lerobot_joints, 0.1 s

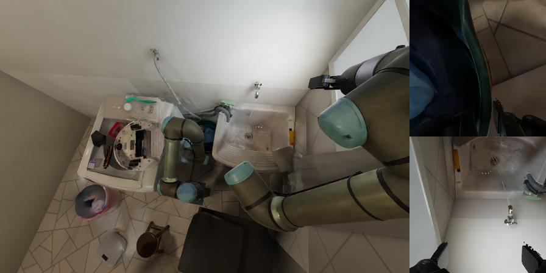R joints 40 -93 30 -50 -67 -42, 405 -324 939, 53 -1 -85, 3 100 1, 87. L joints 84 -32 137 -204 -88 -67, 411 312 -47, 15 2 -99, -87 47 -13, 25. Camera 51 -45 1375, 32 19 -93, 15 -98 -15
{"right_j1.pos": 40.4, "right_j2.pos": -92.7, "right_j3.pos": 30.1, "right_j4.pos": -50.4, "right_j5.pos": -67.4, "right_j6.pos": -42.4, "right_grip.pos": 100, "left_j1.pos": 84.2, "left_j2.pos": -31.9, "left_j3.pos": 136.6, "left_j4.pos": -204.4, "left_j5.pos": -88.3, "left_j6.pos": -66.8, "left_grip.pos": 28}

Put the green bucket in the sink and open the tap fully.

{"right_j1.pos": 40.4, "right_j2.pos": -92.7, "right_j3.pos": 30.1, "right_j4.pos": -50.4, "right_j5.pos": -67.4, "right_j6.pos": -42.4, "right_grip.pos": 100, "left_j1.pos": 84.2, "left_j2.pos": -31.4, "left_j3.pos": 136.3, "left_j4.pos": -204.6, "left_j5.pos": -88.3, "left_j6.pos": -66.7, "left_grip.pos": 28}
